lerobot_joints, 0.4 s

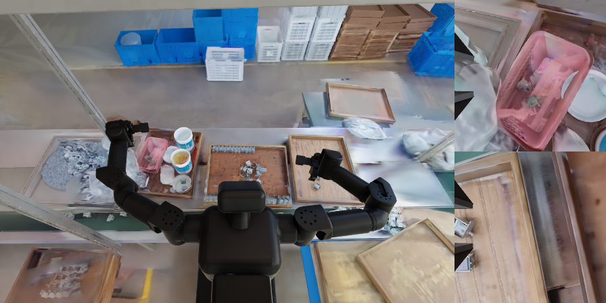R joints -83 -82 99 -112 -10 43 60, 389 -440 143, 6 -1 -100, 97 -25 6, 39. L joints -85 62 -77 -51 -13 7 -76, 546 616 269, 22 18 -96, -92 -29 -26, 34. Camera -198 20 1274, 56 3 -83, 1 -100 -2
{"right_j1.pos": -82.7, "right_j2.pos": -82.4, "right_j3.pos": 99.1, "right_j4.pos": -112.4, "right_j5.pos": -10.1, "right_j6.pos": 42.7, "right_j7.pos": 60.1, "right_grip.pos": 37, "left_j1.pos": -84.7, "left_j2.pos": 62.0, "left_j3.pos": -76.9, "left_j4.pos": -50.8, "left_j5.pos": -12.7, "left_j6.pos": 7.0, "left_j7.pos": -75.8, "left_grip.pos": 32}

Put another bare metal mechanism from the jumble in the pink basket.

{"right_j1.pos": -89.0, "right_j2.pos": -73.8, "right_j3.pos": 93.4, "right_j4.pos": -102.5, "right_j5.pos": -20.9, "right_j6.pos": 40.4, "right_j7.pos": 77.2, "right_grip.pos": 36, "left_j1.pos": -84.7, "left_j2.pos": 62.0, "left_j3.pos": -76.9, "left_j4.pos": -50.8, "left_j5.pos": -12.7, "left_j6.pos": 7.0, "left_j7.pos": -75.8, "left_grip.pos": 32}
